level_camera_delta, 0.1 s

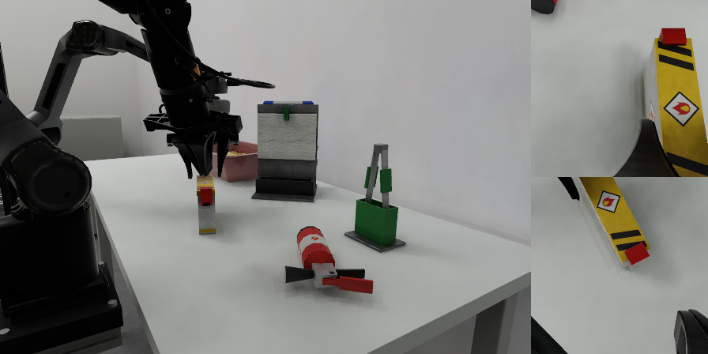R -94 102 531, 14 91 40, 95 0 -32, 0. L -120 141 684, 12 77 -62, -98 0 -19, 51. Camera 243, 0 22 97, 100 0 0

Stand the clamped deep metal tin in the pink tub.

R500500500500500500501 L505524481500499499498
